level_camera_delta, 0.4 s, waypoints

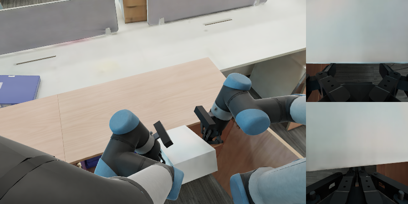R 201 756 436, -22 96 -18, -34 10 93, 1. L 38 757 353, 42 91 0, 35 -16 -92, 85. Camera 1263, 0 76 65, 100 0 0

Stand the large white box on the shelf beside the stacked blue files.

R502522490497500500499 L506518493499501498500
